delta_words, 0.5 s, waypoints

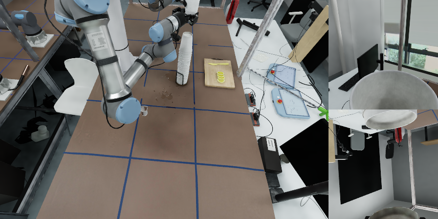R 167 463 994, 64 2 77, -76 -9 64, 69. L 159 414 979, 47 35 -81, -87 0 -50, 82. Camera 1010, 2 82 57, 100 -2 0

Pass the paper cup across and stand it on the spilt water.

R right 0 tipaway 0 open 1 L right 1 up 6 away 2 tipaway 0 close 1
